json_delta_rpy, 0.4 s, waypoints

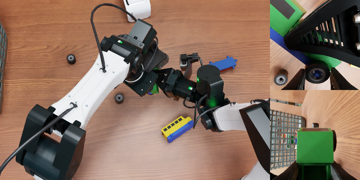R 350 -17 101, 49 83 -28, 0 -32 -95, 32. L 312 7 127, 1 -32 -95, -69 -69 22, 27. Camera 24 60 916, 33 -3 -94, -4 -100 2

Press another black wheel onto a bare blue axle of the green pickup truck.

{"right": {"position": {"x": 1.2, "y": 1.2, "z": 5.7}, "rotation": {"roll": 1.4, "pitch": -0.2, "yaw": 0.3}, "grip": 0.00}, "left": {"position": {"x": 1.0, "y": 0.1, "z": -2.1}, "rotation": {"roll": 0.5, "pitch": 0.1, "yaw": -0.2}, "grip": 0.57}}
